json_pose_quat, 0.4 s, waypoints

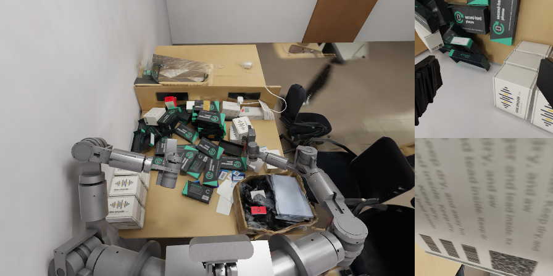R 842 -322 121, 93 -12 -35, 34 -4 94, 92. L 472 211 449, 52 23 -82, -86 12 -50, 65. Camera -97 36 1415, 57 -3 -82, -6 -100 0
{"right": {"position": [0.842, -0.322, 0.121], "rotation": [0.429, 0.615, 0.543, 0.378], "gripper": 0.092}, "left": {"position": [0.472, 0.211, 0.449], "rotation": [0.281, -0.657, 0.693, -0.097], "gripper": 0.065}}

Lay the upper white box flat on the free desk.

{"right": {"position": [0.814, -0.313, 0.199], "rotation": [0.429, 0.618, 0.535, 0.385], "gripper": 0.066}, "left": {"gripper": 0.064}}
